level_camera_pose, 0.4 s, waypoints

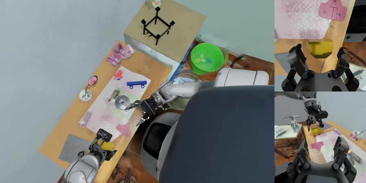R -32 746 47, -82 0 -57, -57 0 82, 93. L -167 827 -99, 16 94 31, 89 -1 -45, 108. Camera 972, 0 97 24, 100 0 0
R492686262418500443443500582093 L458707225516594531589499455108

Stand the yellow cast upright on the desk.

R492687262418500443443500582092 L458709225516594530589499454068
